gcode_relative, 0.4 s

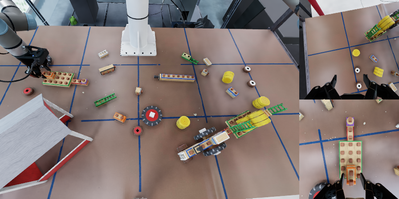R 322 -544 77, 0 -1 -100, 99 -15 0, 55. L 462 818 257, 11 1 -99, -21 -98 -3, 87. Camera 803 5 700, -42 7 -90, 6 100 5

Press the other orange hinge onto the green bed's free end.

T1 G91 G1 X60.1 Y95.0 Z4.4 A0.4 B-0.2 C-3.9 S55.1
